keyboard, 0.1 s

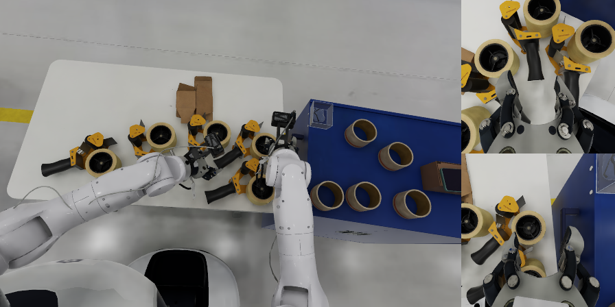R 227 780 325, 15 74 65, 99 -7 -14, 81. L 16 816 264, 67 64 36, 46 2 -89, 67. Camera 934, 7 94 34, 100 -8 0

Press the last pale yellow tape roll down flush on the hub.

R> x1
